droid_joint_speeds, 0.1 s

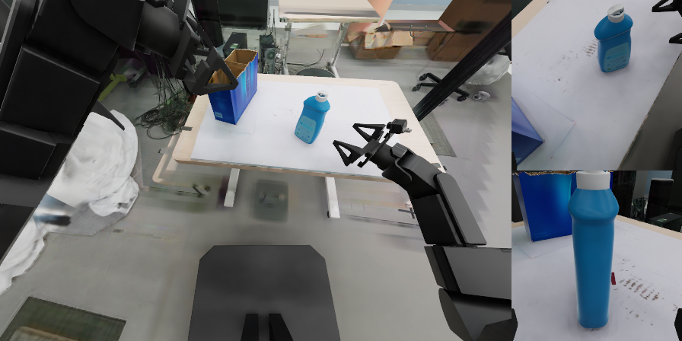R joints -2 30 -4 -92 -34 42 12, 555 -248 115, 76 64 -8, 64 -77 1, 99. L joints 56 -39 -39 115 72 -6 -76, 543 92 319, 41 -63 -66, -88 -46 -11, 100. Torso joints 140. Base. Camera 219 26 485, 50 0 -87, 0 -100 -1

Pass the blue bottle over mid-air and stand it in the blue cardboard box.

[-0.07, -0.05, 0.05, 0.07, 0.07, 0.00, -0.02, 0.01, 0.38, -0.07, -0.49, -0.02, 0.09, 0.07, 0.19, 0.01, 0.000, 0.000, 0.000, 0.00]
